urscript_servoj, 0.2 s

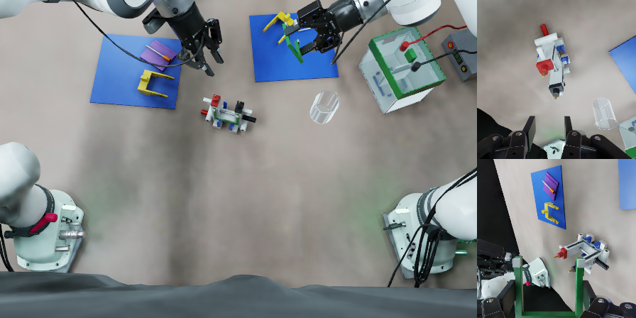R joints 31 1 -7 -133 71 117 -21, 400 -142 278, -23 83 -52, -15 -55 -82, 77. L joints 31 23 -81 -121 -10 129 -96, 340 61 266, -33 -41 -85, 82 -57 -4, 38. Camera -172 1 1146, 29 0 -96, 1 -100 1
servoj([0.5452, 0.0099, -0.1289, -2.3196, 1.2328, 2.0394, -0.3696]) # right
rq_move(32) # right
servoj([0.5489, 0.4095, -1.4065, -2.1089, -0.1770, 2.2491, -1.6841]) # left
rq_move(146) # left

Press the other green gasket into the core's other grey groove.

servoj([0.5456, 0.0156, -0.1303, -2.3142, 1.2336, 2.0374, -0.3715]) # right
rq_move(147) # right
servoj([0.4399, 0.4098, -1.3288, -2.0697, -0.0272, 2.2010, -1.5757]) # left
rq_move(144) # left
